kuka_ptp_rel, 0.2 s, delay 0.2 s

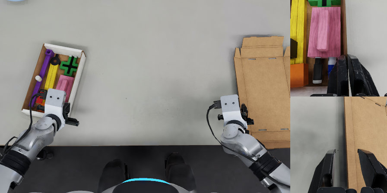R joints -17 -73 34 -26 80 41 -50, 297 -268 53, 71 -28 -64, 4 -90 44, 30. L joints -8 90 -25 -17 -92 30 12, 290 251 48, 64 -12 -76, -17 -98 0, 2. Camera 60 6 938, 28 1 -96, 3 -100 0

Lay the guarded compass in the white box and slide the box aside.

R: GRIP(29.6)
L: PTP_REL {A1 -0.26, A2 -0.69, A3 0.16, A4 0.72, A5 -1.66, A6 -0.19, A7 3.07}
L: GRIP(0.0)
